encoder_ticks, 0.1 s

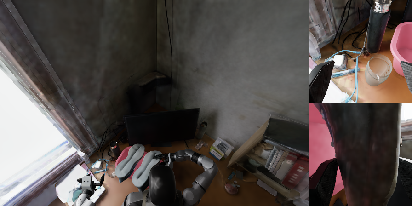R joints -100 -65 106 -7 9 -41 2, 230 24 199, -4 91 -41, 30 41 86, 66. L joints 28 43 85 -19 -30 55 -70, 146 394 219, 91 -4 -41, -3 -100 2, 82. Camera -114 37 1110, 70 0 -71, 0 -100 0
906,1304,3249,1969,2151,1583,2074,66,2365,2537,3014,1836,1705,2677,1253,82

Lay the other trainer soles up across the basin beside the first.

937,1353,3246,1986,2109,1623,2034,27,2365,2537,3014,1836,1705,2677,1253,82
